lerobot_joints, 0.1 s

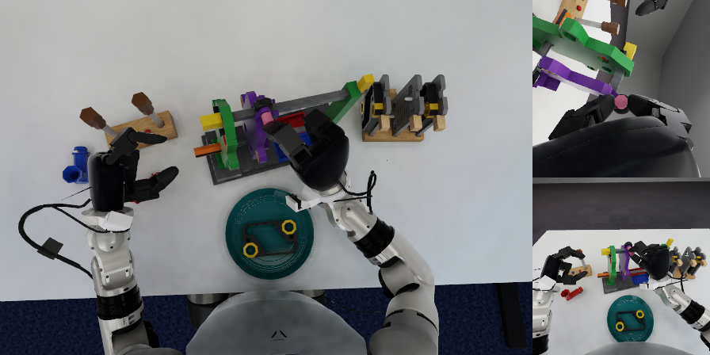R joints -25 -30 43 -6 -50 9 -53, 331 -4 214, 70 71 -13, -6 24 97, 14, tips -11 72 123, -11 93 121, -48 41 56. L joints 7 23 13 -22 5 0 -7, 296 163 190, 45 -84 -30, 74 17 65, 44, tips 11 50 125, 12 103 132, 47 35 55. Camera 155 15 692, 20 -1 -98, -3 -100 1
{"right_j1.pos": -24.7, "right_j2.pos": -29.9, "right_j3.pos": 43.0, "right_j4.pos": -6.1, "right_j5.pos": -50.2, "right_j6.pos": 9.1, "right_j7.pos": -53.3, "right_grip.pos": 15, "right_thumb_x.pos": -11.2, "right_thumb_y.pos": 71.5, "right_thumb_z.pos": 122.7, "right_index_x.pos": -11.3, "right_index_y.pos": 93.4, "right_index_z.pos": 120.5, "right_middle_x.pos": -48.2, "right_middle_y.pos": 40.9, "right_middle_z.pos": 55.8, "left_j1.pos": 6.7, "left_j2.pos": 23.2, "left_j3.pos": 12.5, "left_j4.pos": -22.2, "left_j5.pos": 4.6, "left_j6.pos": -0.2, "left_j7.pos": -6.6, "left_grip.pos": 46, "left_thumb_x.pos": 10.9, "left_thumb_y.pos": 50.3, "left_thumb_z.pos": 125.1, "left_index_x.pos": 11.8, "left_index_y.pos": 102.6, "left_index_z.pos": 132.4, "left_middle_x.pos": 47.0, "left_middle_y.pos": 35.1, "left_middle_z.pos": 55.0}

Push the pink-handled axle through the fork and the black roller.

{"right_j1.pos": -25.8, "right_j2.pos": -29.5, "right_j3.pos": 43.0, "right_j4.pos": -4.1, "right_j5.pos": -49.4, "right_j6.pos": 7.9, "right_j7.pos": -54.0, "right_grip.pos": 0, "right_thumb_x.pos": -11.2, "right_thumb_y.pos": 71.4, "right_thumb_z.pos": 122.7, "right_index_x.pos": -11.5, "right_index_y.pos": 94.0, "right_index_z.pos": 120.7, "right_middle_x.pos": -48.2, "right_middle_y.pos": 40.9, "right_middle_z.pos": 55.8, "left_j1.pos": 6.7, "left_j2.pos": 23.2, "left_j3.pos": 12.5, "left_j4.pos": -22.2, "left_j5.pos": 4.6, "left_j6.pos": -0.2, "left_j7.pos": -6.6, "left_grip.pos": 53, "left_thumb_x.pos": 10.9, "left_thumb_y.pos": 50.4, "left_thumb_z.pos": 125.1, "left_index_x.pos": 11.7, "left_index_y.pos": 102.3, "left_index_z.pos": 132.4, "left_middle_x.pos": 47.0, "left_middle_y.pos": 35.1, "left_middle_z.pos": 55.0}
